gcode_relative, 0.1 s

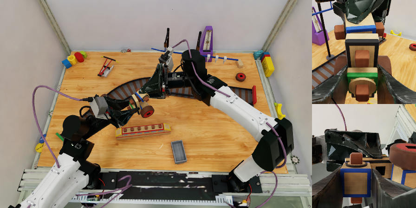R 236 76 343, 3 99 -17, 14 -17 -98, 31. L 200 112 313, 49 -83 26, -86 -51 0, 31. Camera -178 10 953, 51 3 -86, 2 -100 -2

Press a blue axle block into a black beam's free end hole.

T1 G91 G1 X0.8 Y0.6 Z1.5 A0.0 B0.0 C0.0 S18.0
T2 G91 G1 X0.0 Y0.0 Z0.0 A0.0 B0.0 C0.0 S19.0
